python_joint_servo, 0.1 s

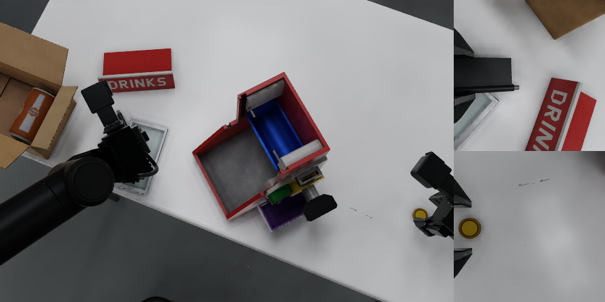R joints -65 -32 94 -60 -27 30 42, 512 -220 53, 5 21 -98, 97 -24 0, 48. L joints -11 43 -35 -85 103 3 65, 394 377 25, 25 32 -91, 80 -60 0, 42. Camera 217 66 1075, 23 11 -97, 42 -91 0
right.servo_j([-1.126, -0.567, 1.637, -1.054, -0.467, 0.516, 0.740])
right.gripper.move(0.048)
left.servo_j([-0.185, 0.747, -0.615, -1.491, 1.799, 0.045, 1.131])
left.gripper.move(0.042)

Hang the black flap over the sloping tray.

right.gripper.move(0.047)
left.servo_j([-0.171, 0.783, -0.594, -1.561, 1.824, 0.046, 1.175])
left.gripper.move(0.033)
